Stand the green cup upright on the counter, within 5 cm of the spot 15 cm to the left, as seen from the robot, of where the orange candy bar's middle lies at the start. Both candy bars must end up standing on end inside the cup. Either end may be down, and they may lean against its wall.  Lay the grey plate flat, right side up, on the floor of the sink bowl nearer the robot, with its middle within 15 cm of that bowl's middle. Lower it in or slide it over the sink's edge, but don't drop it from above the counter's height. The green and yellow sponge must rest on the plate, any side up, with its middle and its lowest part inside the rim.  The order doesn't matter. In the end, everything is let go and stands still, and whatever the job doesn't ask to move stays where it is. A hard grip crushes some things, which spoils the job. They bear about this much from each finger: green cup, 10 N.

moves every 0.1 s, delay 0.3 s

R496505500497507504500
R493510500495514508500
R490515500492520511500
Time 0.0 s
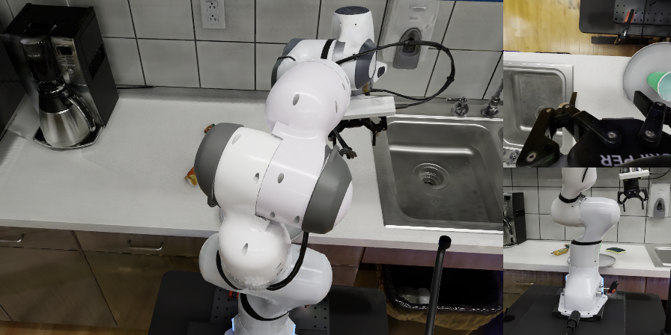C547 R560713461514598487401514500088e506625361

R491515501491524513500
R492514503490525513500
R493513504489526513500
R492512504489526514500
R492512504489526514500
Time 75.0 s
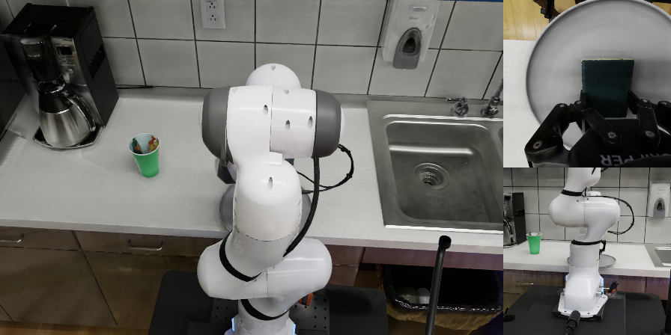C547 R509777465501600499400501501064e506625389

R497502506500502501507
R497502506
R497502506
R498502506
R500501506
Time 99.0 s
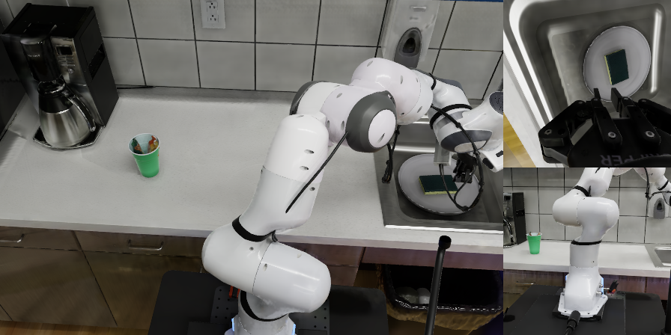C547 R644763484505597524523475594025e540652424

done
